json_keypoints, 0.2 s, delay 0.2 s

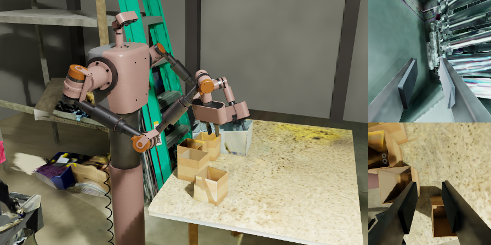R 527 -157 243, 9 36 -93, 98 -22 1, 29. L 566 279 89, 40 -13 -91, -91 7 -41, 27. Camera 948 -1676 862, -32 88 -34, 94 34 0
{"right": {"points": [517.1, -200.2, 354.5, 503.5, -151.5, 243.0, 551.4, -162.2, 243.3]}, "left": {"points": [517.4, 294.0, 197.4, 544.5, 280.4, 78.9, 587.3, 277.2, 98.5]}}

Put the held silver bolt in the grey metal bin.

{"right": {"points": [517.2, -200.2, 354.7, 504.0, -151.5, 243.2, 551.2, -162.1, 243.5]}, "left": {"points": [516.7, 289.4, 310.7, 515.6, 276.5, 188.9, 562.8, 273.0, 198.5]}}
